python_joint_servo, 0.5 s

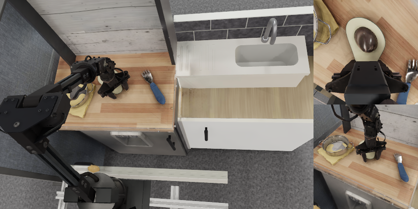R joints 4 21 28 5 42 -41, 297 16 18, 0 0 -100, 66 -75 0, 35. Camera 5 -252 700, 34 20 -92, 8 -98 -18
arm.servo_j([0.061, 0.361, 0.490, 0.087, 0.733, -0.717])
arm.gripper.move(0.035)

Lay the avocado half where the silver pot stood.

arm.servo_j([0.062, 0.362, 0.490, 0.087, 0.730, -0.717])
arm.gripper.move(0.051)
